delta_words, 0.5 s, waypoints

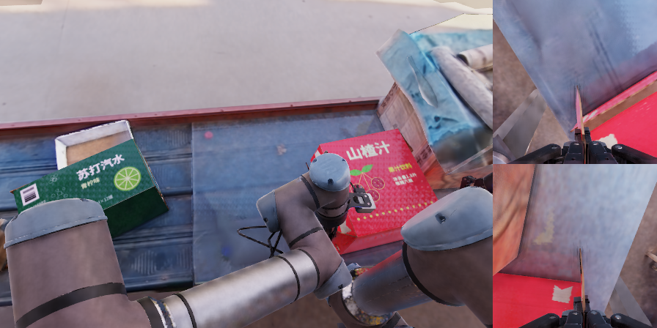R 596 840 321, -27 96 -11, 35 0 -94, 3. L 232 839 256, 24 97 -10, 38 0 93, 3. Camera 995, 0 87 48, 100 0 0

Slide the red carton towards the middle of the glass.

R left 192 up 5 near 35 cw 19 close 3 L left 194 up 5 away 85 cw 19 close 3
